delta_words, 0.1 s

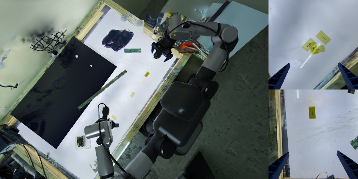R 178 983 371, -17 95 -24, -81 0 59, 100. L -183 1018 -107, -2 100 3, 100 2 1, 101. Camera 1114, 0 99 13, 100 0 0

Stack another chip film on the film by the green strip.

R right 0 tipaway 0 open 1 L right 8 down 10 away 1 tipnear 2 cw 2 tipright 2
